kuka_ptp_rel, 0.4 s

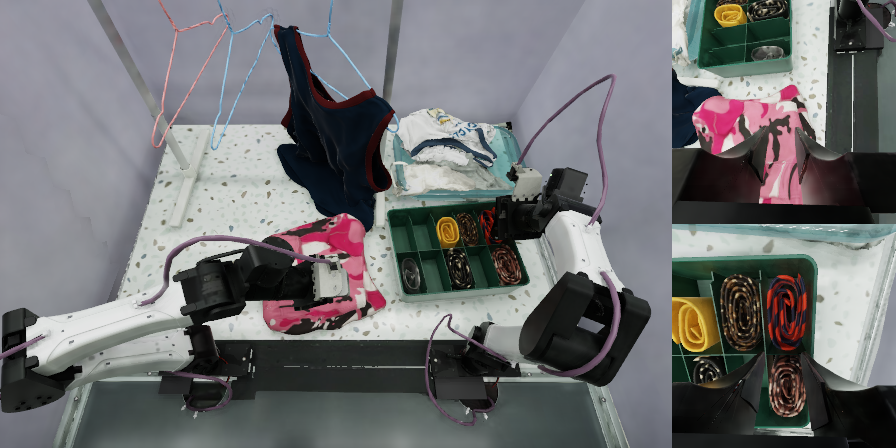R joints -25 77 54 -37 -16 -25, 288 -399 114, 53 5 -84, 9 -100 -1, 42. L joints -66 55 43 -19 12 19, 111 13 202, 17 -85 -50, -98 -9 -17, 30. Camera -107 12 854, 48 0 -87, 0 -100 0

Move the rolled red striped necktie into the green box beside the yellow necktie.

R: PTP_REL {A1 0.03, A2 0.07, A3 -0.04, A4 0.11, A5 0.01, A6 0.02}
R: GRIP(41.4)
L: PTP_REL {A1 0.01, A2 -0.02, A3 -0.01, A4 0.00, A5 0.08, A6 0.00}
L: GRIP(30.3)
